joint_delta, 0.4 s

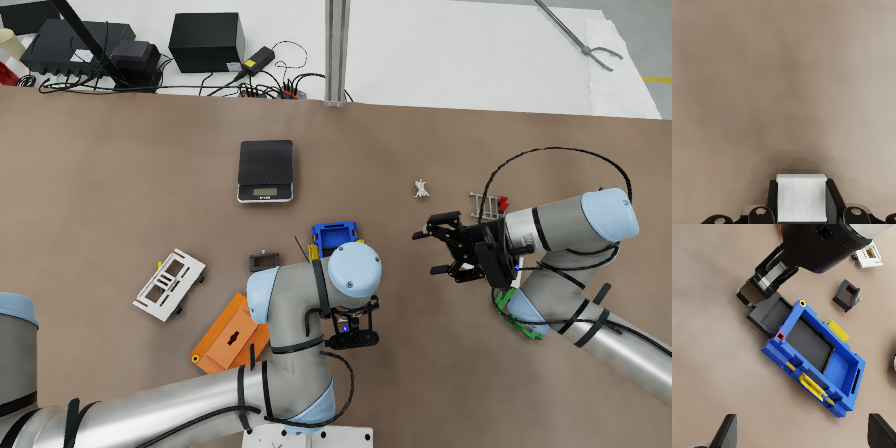R joints 46 -71 84 -13 134 -50, 447 -222 141, 1 71 -71, 65 53 54, 88. L joints -21 -147 -72 -94 -108 -264, 331 -68 18, -12 -2 -99, -15 99 0, 34. Camera 255 -28 725, 40 -1 -92, 4 -100 3

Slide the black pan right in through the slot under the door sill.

L494498506497497504466
